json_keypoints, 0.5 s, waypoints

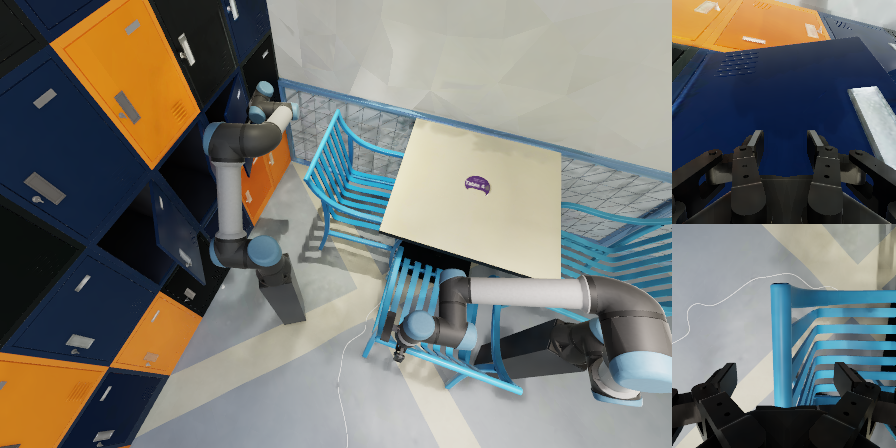R -180 52 127, 0 0 -100, 99 -10 0, 85. L 700 1000 94, -7 53 -85, -99 -12 1, 40. Camera -404 227 1270, 48 12 -87, 25 -97 0
{"right": {"points": [-179.7, 51.9, 246.6, -232.2, 57.7, 126.8, -128.0, 46.9, 126.4]}, "left": {"points": [708.7, 936.8, 195.4, 670.6, 996.6, 94.0, 730.2, 1003.5, 93.5]}}

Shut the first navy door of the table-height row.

{"right": {"points": [-179.9, 51.9, 246.6, -232.3, 57.7, 126.7, -127.9, 46.9, 126.5]}, "left": {"points": [693.0, 963.8, 200.6, 662.7, 1027.9, 99.2, 722.6, 1028.1, 99.2]}}
